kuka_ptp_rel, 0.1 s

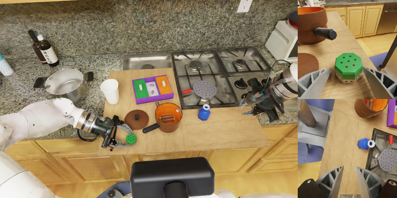R joints 104 -50 -102 -110 55 -14 64, 345 -310 211, 24 24 -94, 93 21 29, 22. L joints -21 -38 60 -84 -78 -34 -67, 351 116 31, -23 -85 -47, -97 26 0, 57. Camera -21 27 722, 65 -1 -76, -4 -100 -3

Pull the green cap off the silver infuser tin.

R: GRIP(20.9)
L: GRIP(56.9)
